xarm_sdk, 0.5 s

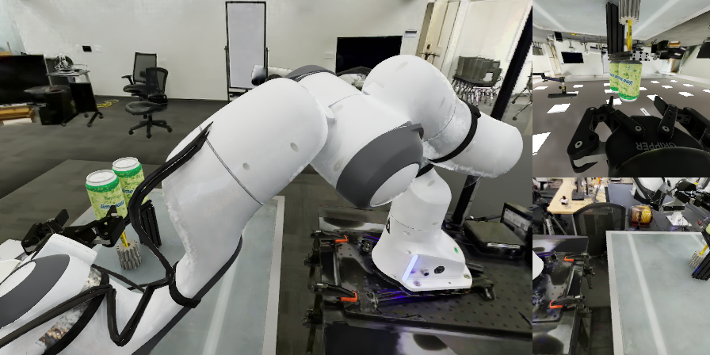R 685 146 234, 26 -97 0, 97 26 -1, 88. Camera 287 593 573, 9 -88 -47, -99 -11 1
arm.set_servo_cartesian([684.7, 145.9, 234.1, -68.7, 89.4, -143.6])
arm.set_gripper_position(850)

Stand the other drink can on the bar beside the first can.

arm.set_servo_cartesian([685.2, 145.0, 234.6, -59.4, 89.4, -134.2])
